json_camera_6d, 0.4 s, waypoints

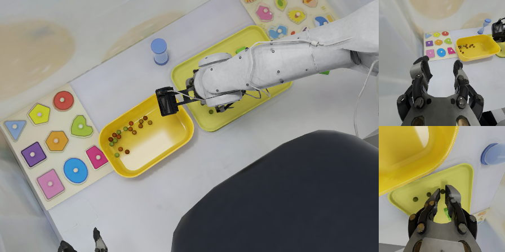R 19 -101 1036, -19 -2 98, -26 -96 -7, 11. L -227 240 809, -36 -79 50, 92 -38 7, 54. Camera 1025, 0 -19 -98
{"right": {"position": [0.019, -0.101, 1.036], "rotation": [-0.947, 0.265, -0.181, -0.257, -0.964, -0.067], "gripper": 0.011}, "left": {"position": [-0.227, 0.240, 0.809], "rotation": [-0.131, -0.484, -0.865, 0.922, -0.379, 0.073], "gripper": 0.054}}

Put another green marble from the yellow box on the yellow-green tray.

{"right": {"position": [0.018, -0.100, 1.037], "rotation": [-0.943, 0.272, -0.190, -0.265, -0.962, -0.063], "gripper": 0.023}, "left": {"position": [-0.227, 0.240, 0.809], "rotation": [-0.131, -0.484, -0.865, 0.923, -0.378, 0.072], "gripper": 0.055}}
